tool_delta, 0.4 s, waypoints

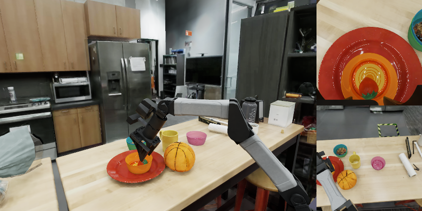R -61 384 678, -51 83 21, 46 5 89, 58. Camera 458, -1 23 97, 100 2 0

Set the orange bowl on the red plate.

R493500535501500502499
